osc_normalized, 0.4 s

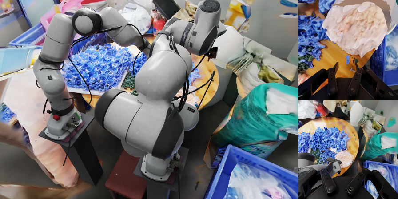R 354 -358 408, 50 3 -87, 1 -100 -2, 88. L 309 -222 59, 0 0 -100, -28 -96 0, 61. Camera -492 -427 920, 66 26 -71, 37 -93 0

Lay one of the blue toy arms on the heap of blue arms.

[0.000, 0.000, 0.000, 0.000, 0.000, 0.000, -1.00, 0.007, -0.020, -0.151, 0.001, -0.004, 0.001, 0.31]
